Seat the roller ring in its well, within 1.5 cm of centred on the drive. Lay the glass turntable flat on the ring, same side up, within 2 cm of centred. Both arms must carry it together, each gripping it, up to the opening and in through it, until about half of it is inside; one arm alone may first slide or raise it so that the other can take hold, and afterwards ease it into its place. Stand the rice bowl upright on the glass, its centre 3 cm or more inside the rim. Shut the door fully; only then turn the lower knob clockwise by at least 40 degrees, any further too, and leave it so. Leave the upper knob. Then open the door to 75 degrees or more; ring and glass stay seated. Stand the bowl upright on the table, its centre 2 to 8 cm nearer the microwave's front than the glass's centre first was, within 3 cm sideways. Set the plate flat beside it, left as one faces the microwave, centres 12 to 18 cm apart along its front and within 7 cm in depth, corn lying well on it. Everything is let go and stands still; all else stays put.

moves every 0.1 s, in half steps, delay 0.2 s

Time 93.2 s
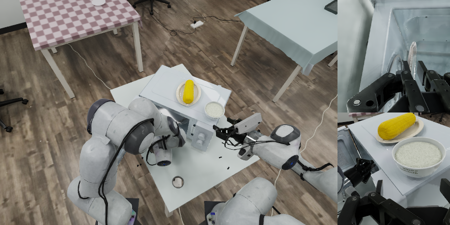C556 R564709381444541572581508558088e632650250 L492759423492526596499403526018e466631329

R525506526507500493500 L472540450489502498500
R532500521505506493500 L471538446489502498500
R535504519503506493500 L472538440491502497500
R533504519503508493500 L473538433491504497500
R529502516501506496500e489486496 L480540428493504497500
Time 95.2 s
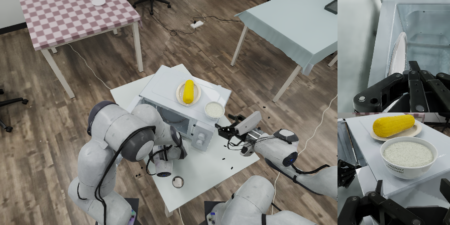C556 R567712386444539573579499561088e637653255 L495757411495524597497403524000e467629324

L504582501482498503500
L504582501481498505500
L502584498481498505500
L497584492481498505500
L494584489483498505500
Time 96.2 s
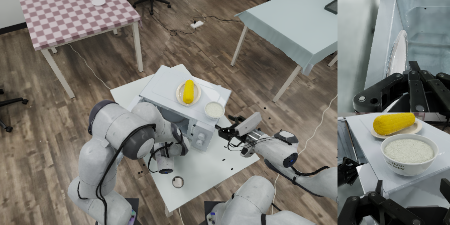C556 R567712385444539573579500561088e637653255 L497759414495526596497403526000e467630327

L494550489490500504500
L494534489492500501500
L493534485492500501500
L493534485492500501500
L493534485492500501500
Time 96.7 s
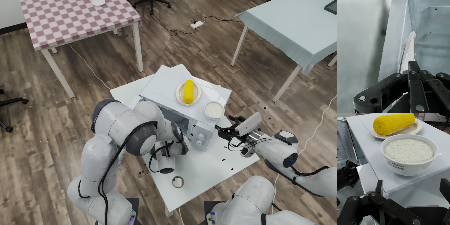C556 R567712385444539573579500561088e638653256 L497763414494528596497404528000e468632329

R490504514 L493516485492500501500
R482508527 L493498485492500501500
R474510539 L493486485492500501500
R469508548 L493474485492500501500
R472500551 L493472485494500501500
R476490552 L493472485
R480486552507502503500 L480460463
R482484550507502505500 L468450440
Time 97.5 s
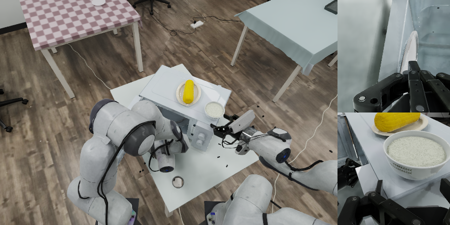C556 R562716390444542571578500562088e641654262 L497763414494531595498405531000e467631327

R483490547507504505500 L456422438492486499500
R485498547505504505500 L446398442483474497500
R490500540505506505500 L459400460487480496500
R488500538505504503500 L458386468485478492500
R486500539505504503500 L446390464481472493500
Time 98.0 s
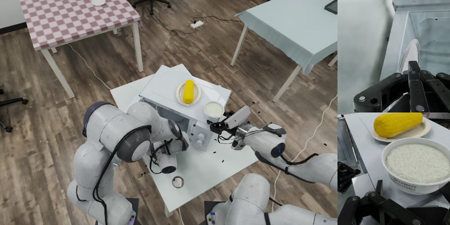C556 R559715394443541571578500563088e644656268 L493759408486538591495408538000e463626321

R489500532 L450416466483476495500
R492500528 L448410466483476493500
R496498523 L439412463480474489500
R499498518 L446428466482478491500
R501498516 L440420467482478489500
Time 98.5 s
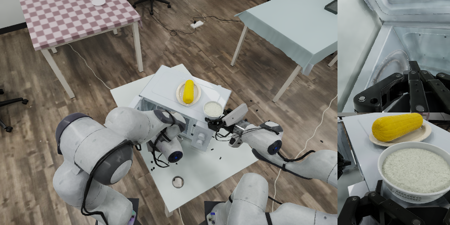C556 R557715398443540572578500562088e646658272 L488744406473553580483415550000e452618303

R502498512 L433418464479474485500
R502498510 L444436465484480488500
R503500506 L442432467484482486500
L441440461483482484500
L443444461483482484500
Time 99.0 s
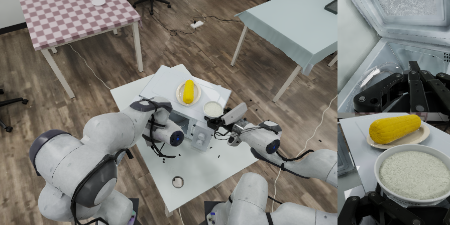C556 R556715400443539573579500561088e647660273 L480732404466565568470424557000e445616291

L448448464486484486500
L453456463488488488500
L461466462490490487500
L466474463490492489500
L472480462492494491500
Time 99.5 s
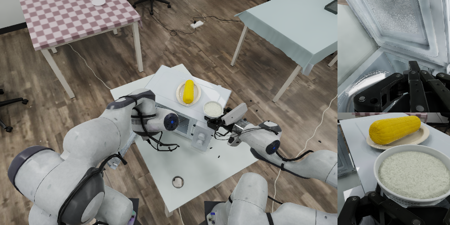C556 R556715400443538573579500561088e648662273 L473724403464573558460432561000e439616283

L474482464493494493500
L476484463493494493500
L476482463493494493500
L476482463493494495500
L480486465495494497500
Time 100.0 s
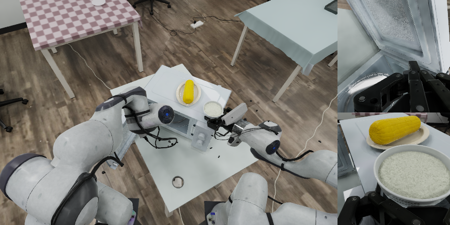C556 R556715400443538573579500561088e648662273 L470721402466578553454437563000e436616279

L485488468
L489492469
L489494469
L489494469
L489494471
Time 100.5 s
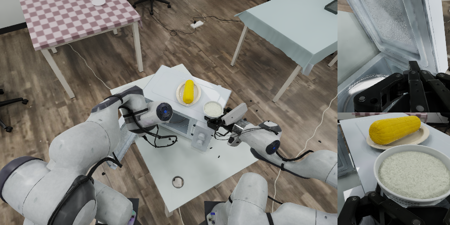C556 R556715400443538573579500561088e648662273 L469720401466578552453438563000e435617277

L492494473
L493494481
L494494487
L497496494
hold
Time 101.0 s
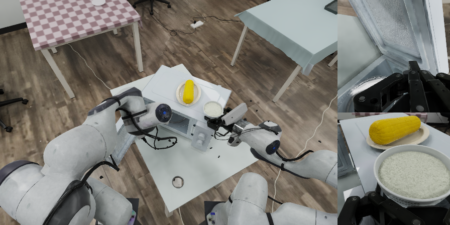C556 R556715400443538573579500561088e648662273 L467719398466579551452439563000e432617275

L501502504
L503504506
L503504506
L503504506
L503504506
L503504506
L503504506
L503504506
L503504506
L503504506
L503502506
L503500506
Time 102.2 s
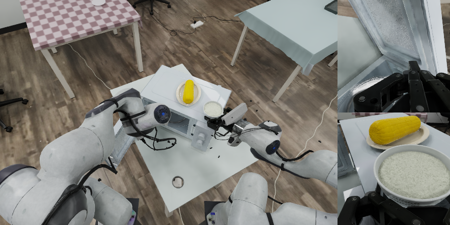C556 R556715400443538573579500561088e648662273 L467719397466579551452439563000e431618273

L503498506
L501498504
R502500502498500498460 L479480495491494491500
R502500502498500498460 L455464487481488483500
R502500502498500498460 L449458486479488483500
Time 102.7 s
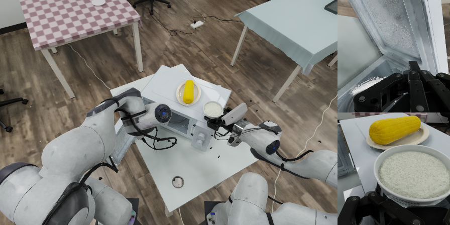C556 R556715400443538573579500561088e648662273 L467719397466580549451440563000e431618274

R501492494498500498460 L436448478478488479500
R502484489498500498460 L429446465476486476500
R502482488498500498460 L441454461480490479500
R503472483 L434464458480490475500
R505464479 L430474455477488471500
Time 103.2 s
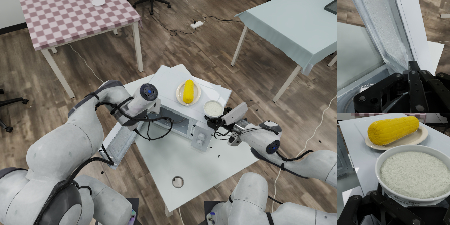C556 R557715400444538573579500561085e648661272 L455713397472591531438458566000e426619272

R502464477 L441482459480490475500
R493442469500502500490 L441488463482492477500
R484422462498504500490 L445494462482492477500
R472404454498508500490 L443498459480490475500
R477430455496506499490 L458496466487494480500e480512475
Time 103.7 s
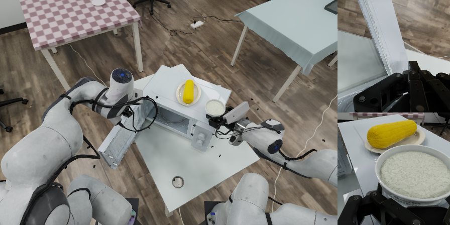C556 R557709399445538575580499560085e644656269 L442711392482597516428476565000e421621269

R472442454494508499490 L452498465484494478500e482512477
R468442454494508499490 L441500459482492475500
R465438459494508501490 L435502460482490475500
R457432460496512501490 L451498471489492482500
R453432463496516501490 L477496481494496489500
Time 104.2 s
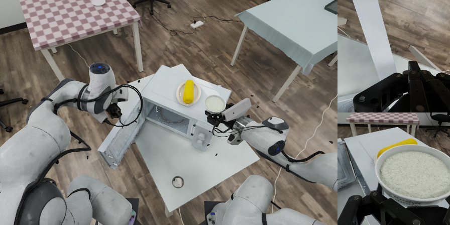C556 R553694394450537578584499555085e632645258 L431713387495600502422495562000e418621269

R461452470496512501490 L498494486499500494500
R453458475494516501490 L506494487
R446462480494520503490 L506494487
R427466486496526503490 L506494487
R418476491496532501490e373464452 L504494489
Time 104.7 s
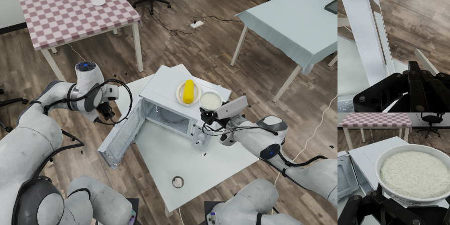C556 R544683389457538582588499547085e616637248 L428713386499600500420499560000e417622269

R436490492496526501490e395472464 L504494489
R436508494496528501490 L503494491
R439526500496532501490 L501496492
R435530500496532503490 L499498494
R430548495496528503490 L499502494
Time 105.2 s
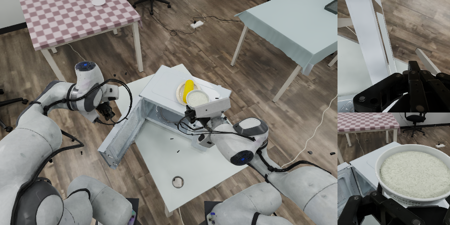C556 R531680388473537589596498529085e601632242 L429712385500600500421500561000e417622268

R430560493494526503490 L499506496
R432574493494526503490 L502506498
R446562494492520501490 L500504500
R451570496492518501490e445462547
R455574499492518501490e438460555 L499500504
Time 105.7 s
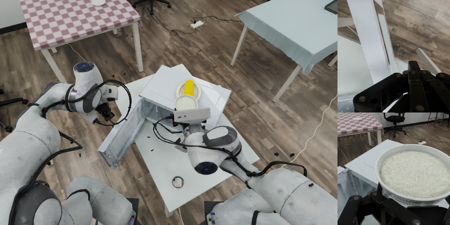C556 R519689386489536593599499512085e594628246 L429712384500600500421500561000e416623267

R453582499494522501490 L499500504
R460568502494518499490 L499500504
R458576505492516499490 L501500504
R461584506492516499490 L501500504
R460594504492520499490
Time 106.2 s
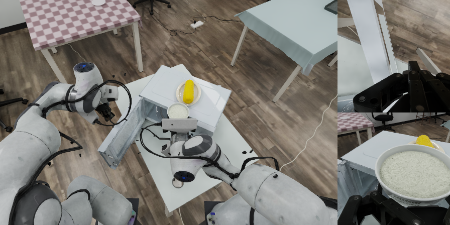C556 R513701385498535594600500502085e585622255 L429712384500600500421500561000e416623267

R466582503492516499490
R466588505490516500490
R471594507490516500490
R473602508490520500490
R479588505489516498490
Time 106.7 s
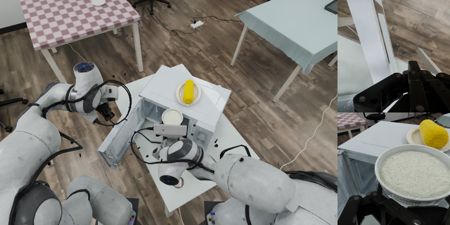C556 R507714385506535593600501493085e574618269 L429712385500600500421500561000e416623267

R480594511489516498490
R484600515491518497490
R487608518491518497490
R488592514491514497490
R489596520491514495490
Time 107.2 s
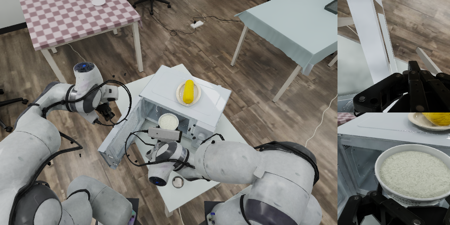C556 R503728387514536592599502484085e563617286 L429712385500600500421500561000e416623267

R492596528493514495490
R493602534493514495490
R496588525493512495490
R501592534493512495490
R509592545493512495490
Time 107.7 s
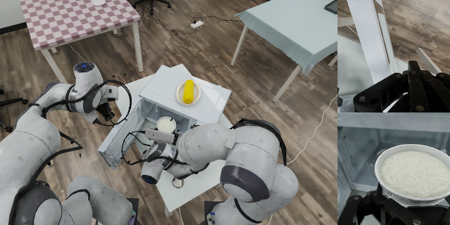C556 R501742392521537591597502477085e553622304 L429712384500600500421500561000e416623267

R515596554493512495490
R517580544493510495490
R523566555493508495490
R531548566493506495490
R532534560493504495490
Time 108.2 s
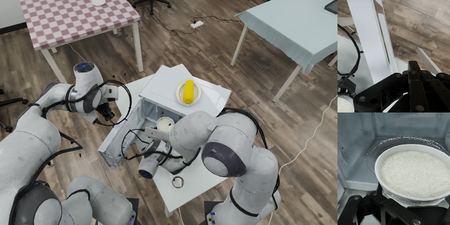C556 R501754400525537589596503472085e547629318 L429712384500600500421500561000e416623267

R539532567493504495490
R537536567491502495490
R534538557489502496490
R533542551489502496490
R529544544489500494490
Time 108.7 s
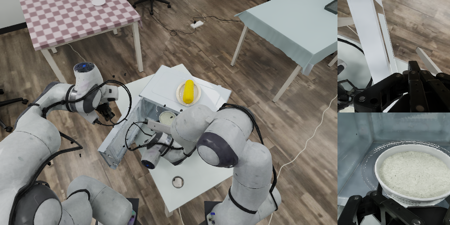C556 R505756414526535590596504471085e546633325 L429712384500600500421500561000e416623267

R526542538489500494490
R522540523489500494490
R519540519489500494490
R519538515489500494490
R518538513489500494490
